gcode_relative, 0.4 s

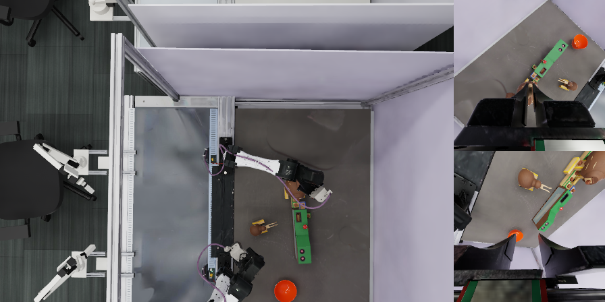R 153 -170 266, 20 29 -94, 70 63 34, 52. L 395 134 321, 53 -65 -54, -72 -69 13, 7. Camera 56 289 2009, -3 2 -100, 100 1 -3

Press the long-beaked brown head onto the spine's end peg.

T1 G91 G1 X-22.4 Y10.4 Z-11.0 A-3.1 B-1.8 C0.2 S51.8
T2 G91 G1 X-22.3 Y-37.0 Z-14.6 A-2.0 B4.1 C-7.4 S0.0
